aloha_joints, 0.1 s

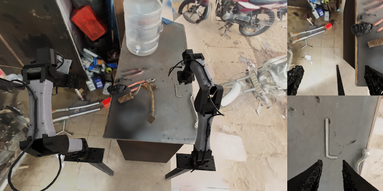R joints 8 130 124 -77 1 6, 463 -246 103, 11 0 -99, 3 -100 0, 34. L joints 13 76 98 -83 6 11, 273 357 302, 48 1 -88, 0 -100 -2, 94. Camera -162 -9 922, 53 1 -85, 6 -100 2
[0.228, 1.325, 1.710, -1.456, 0.102, 0.199, 1.00, 0.136, 2.271, 2.156, -1.340, 0.016, 0.101, 0.36]

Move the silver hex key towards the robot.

[0.228, 1.325, 1.710, -1.456, 0.102, 0.199, 1.00, 0.156, 2.385, 2.259, -1.427, 0.008, 0.131, 0.36]
